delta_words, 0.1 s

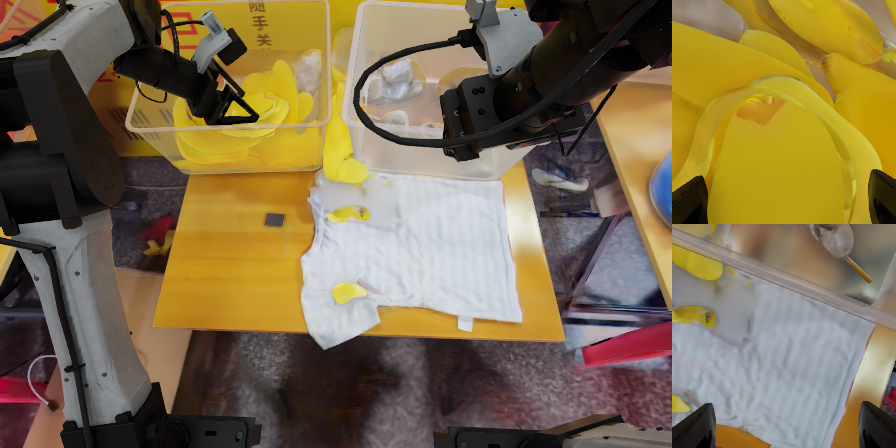R 153 331 274, -9 94 34, 97 0 25, 71. L -168 479 477, 69 70 19, 44 -20 -87, 78. Camera 551, -2 89 45, 100 2 0

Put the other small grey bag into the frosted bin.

R tipaway 0 open 1 L right 5 up 5 away 1 tipaway 1 tipright 2 open 1
